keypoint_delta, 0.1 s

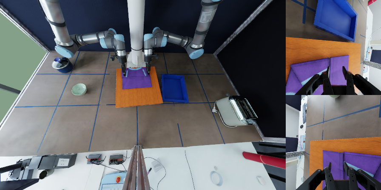R -151 658 526, 6 84 -53, -10 54 84, 49. L 88 661 555, 8 84 -54, 10 -55 -83, 50. Camera 815, 5 91 41, 100 -5 0

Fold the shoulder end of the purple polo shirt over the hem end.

R501436494496538537494512560 L500437495494540547493508553
